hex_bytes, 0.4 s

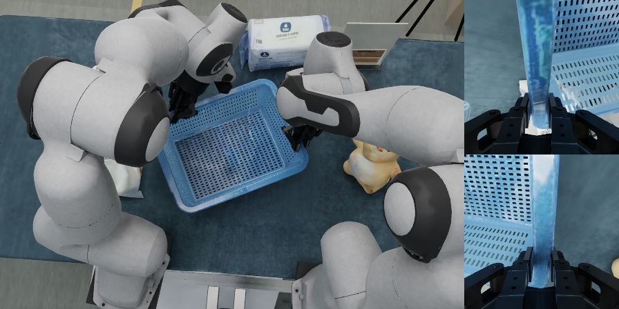R 174 1169 377, -9 92 -37, 90 24 36, 17. L -149 1172 458, -48 78 -41, 37 -25 -90, 17. Camera 1288, 0 96 29, 100 0 0

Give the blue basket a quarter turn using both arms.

9A78C072E6C572D4C2FF4733A3093E5F58DE53AFFF
